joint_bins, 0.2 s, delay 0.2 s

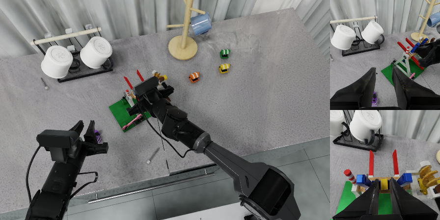R joints 34 114 -93 -49 18 57, 498 8 127, 80 32 -50, 37 -93 -1, 16. L joints -23 69 -55 18 13 -24, 371 176 214, 88 -24 -41, -26 -97 0, 25. Camera 141 -2 759, 39 -7 -92, -20 -98 -1

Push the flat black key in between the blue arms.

129 122 135 123 128 133 115 136 122 129 101 134 156 65
